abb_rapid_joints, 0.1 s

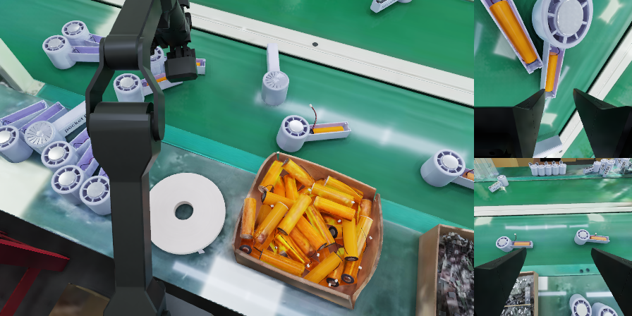R joints 0 70 73 -44 -1 1, 353 -311 279, 75 0 -66, -1 -100 -2, 86. L joints 22 142 130 -56 4 -98, 536 511 67, 38 8 -92, 80 46 37, 37. Camera 58 190 614, 43 18 -88, 38 -92 0
T_ROB_R: MoveAbsJ [-0.2,70.4,73.4,-44.5,-0.5,1.0], vmax, fine, tool0;
T_ROB_R: g_MoveTo 86.0;
T_ROB_L: MoveAbsJ [21.9,142.1,130.2,-55.6,3.5,-97.6], vmax, fine, tool0;
T_ROB_L: g_MoveTo 36.7;

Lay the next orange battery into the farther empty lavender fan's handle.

T_ROB_L: MoveAbsJ [22.2,141.1,130.1,-56.4,3.6,-97.4], vmax, fine, tool0;
T_ROB_L: g_MoveTo 46.4;
